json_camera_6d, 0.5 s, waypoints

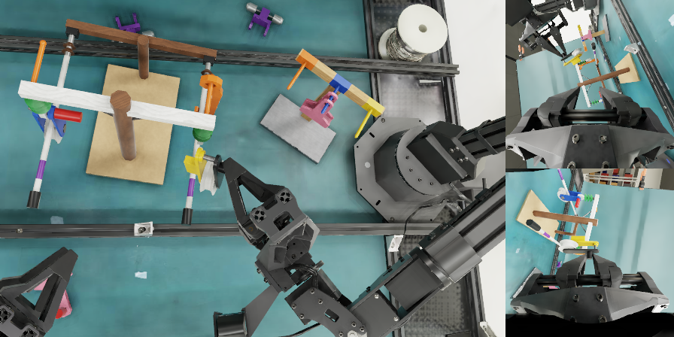R -23 7 506, -62 -75 25, 0 -31 -95, 11. L -217 107 508, 59 -68 43, -50 11 86, 44. Camera 758, 22 -22 -95
{"right": {"position": [-0.023, 0.007, 0.506], "rotation": [-0.786, 0.588, -0.190, -0.005, -0.314, -0.949], "gripper": 0.011}, "left": {"position": [-0.217, 0.107, 0.508], "rotation": [0.634, 0.722, 0.275, -0.496, 0.107, 0.862], "gripper": 0.044}}

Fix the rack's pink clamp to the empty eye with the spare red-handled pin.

{"right": {"position": [0.032, 0.015, 0.553], "rotation": [-0.831, 0.511, -0.219, 0.066, -0.301, -0.951], "gripper": 0.000}, "left": {"position": [-0.225, 0.137, 0.518], "rotation": [0.525, 0.742, 0.417, -0.654, 0.039, 0.755], "gripper": 0.043}}
